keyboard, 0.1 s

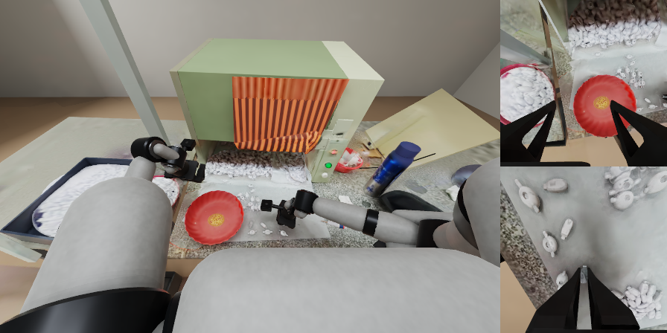R 130 675 324, -19 98 6, 26 -1 96, 11. L -222 481 417, 7 90 42, 99 0 -17, 89. Base. Camera 699, 0 72 70, 100 0 0

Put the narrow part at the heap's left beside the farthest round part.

R> f1 s1 z13
